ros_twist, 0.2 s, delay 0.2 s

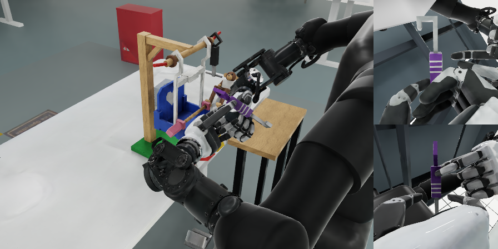R 259 87 272, -48 61 63, 13 76 -64, 40, tips -3 99 204, -6 162 211, -16 119 142, -33 121 143, -50 129 144. L 268 120 309, -19 -78 59, 56 -58 -59, 17, tips 40 113 198, 44 154 201, 41 120 137, 59 123 134, 77 131 132. Camera -9 727 686, 46 -70 -55, -83 -55 1

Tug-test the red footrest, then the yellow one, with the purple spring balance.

right_twist: {linear: {x: 0.000, y: 0.000, z: 0.000}, angular: {x: 0.00, y: 0.00, z: 0.00}}
right_gripper: {position: 0.037}
right_thumb: {thumb_x: 0.000, thumb_y: 0.000, thumb_z: 0.000}
right_index: {index_x: 0.000, index_y: 0.000, index_z: 0.000}
right_middle: {middle_x: 0.000, middle_y: 0.000, middle_z: 0.000}
right_ring: {ring_x: 0.000, ring_y: 0.000, ring_z: 0.000}
right_little: {little_x: 0.000, little_y: 0.000, little_z: 0.000}
left_twist: {linear: {x: -0.003, y: -0.004, z: -0.006}, angular: {x: 0.00, y: 0.02, z: 0.00}}
left_gripper: {position: 0.000}
left_thumb: {thumb_x: 0.000, thumb_y: 0.000, thumb_z: 0.000}
left_index: {index_x: 0.000, index_y: 0.000, index_z: 0.000}
left_middle: {middle_x: 0.000, middle_y: 0.000, middle_z: 0.000}
left_ring: {ring_x: 0.000, ring_y: 0.000, ring_z: 0.000}
left_little: {little_x: 0.000, little_y: 0.000, little_z: 0.000}
